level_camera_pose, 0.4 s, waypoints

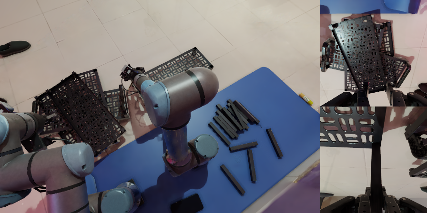R -183 826 597, -45 50 74, -85 0 -52, 22. L -423 581 190, -25 89 38, -86 -3 -50, 36. Camera 1003, 0 92 40, 100 0 0
R454706399455550574415500448022 L394645298475589538414497450036

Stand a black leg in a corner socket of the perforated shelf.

R454707399455551574415500448000
